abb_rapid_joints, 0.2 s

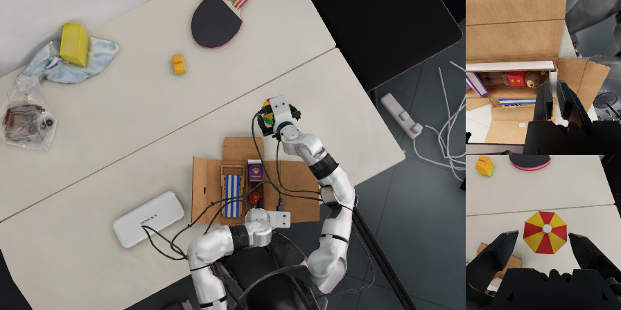R joints -69 -57 30 30 92 55 -36, 422 -258 116, 66 -13 -74, -19 -98 0, 80. L joints -108 6 -89 -5 -51 72 -34, 185 -60 45, 0 0 -100, -86 51 0, 9. Camera 223 -8 1354, 12 -7 -99, -50 -87 0
T_ROB_R: MoveAbsJ [-68.6,-57.0,30.5,29.7,92.2,55.4,-36.3], vmax, fine, tool0;
T_ROB_R: g_MoveTo 79.7;
T_ROB_L: MoveAbsJ [-107.9,5.9,-89.1,-5.3,-50.7,71.9,-34.2], vmax, fine, tool0;
T_ROB_L: g_MoveTo 8.6;

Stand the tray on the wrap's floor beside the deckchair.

T_ROB_R: MoveAbsJ [-69.6,-56.1,32.1,32.2,89.0,54.4,-32.9], vmax, fine, tool0;
T_ROB_R: g_MoveTo 80.8;
T_ROB_L: MoveAbsJ [-106.7,5.4,-90.3,-4.9,-50.0,70.8,-33.8], vmax, fine, tool0;
T_ROB_L: g_MoveTo 3.9;
